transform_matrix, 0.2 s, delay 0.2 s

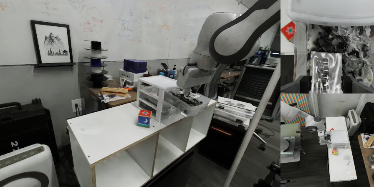R 538 25 481, 14 0 -99, -2 -100 -1, 40. Camera 268 534 668, 71 -61 -37, -63 -78 7
matrix: 0.989 -0.017 0.144 0.538 -0.018 -1.000 0.005 0.025 0.144 -0.007 -0.990 0.481; gripper: 0.040

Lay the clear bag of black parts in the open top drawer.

matrix: 0.986 -0.017 0.166 0.552 -0.018 -1.000 0.001 0.028 0.166 -0.004 -0.986 0.458; gripper: 0.036
